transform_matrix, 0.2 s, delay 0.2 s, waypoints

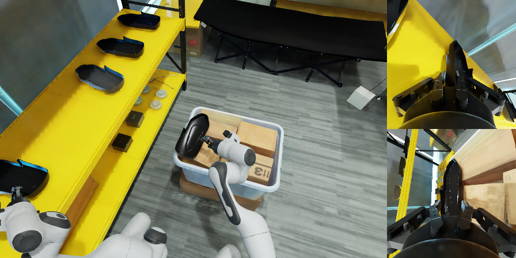R 507 -12 655, 42 66 -62, -4 -67 -74, 55. L -56 616 816, 35 81 -47, 72 9 69, 27. Camera -130 -145 1715, 54 18 -82, 31 -95 0
right matrix: 0.909 -0.037 0.416 0.507 -0.332 -0.670 0.664 -0.012 0.254 -0.742 -0.621 0.655; gripper: 0.055
left matrix: -0.605 0.716 0.348 -0.056 0.577 0.092 0.812 0.616 0.549 0.692 -0.469 0.816; gripper: 0.027

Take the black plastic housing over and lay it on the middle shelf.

right matrix: 0.910 -0.040 0.413 0.506 -0.332 -0.669 0.665 -0.011 0.250 -0.742 -0.622 0.655
left matrix: -0.601 0.719 0.349 -0.056 0.581 0.093 0.808 0.619 0.549 0.688 -0.474 0.816; gripper: 0.000
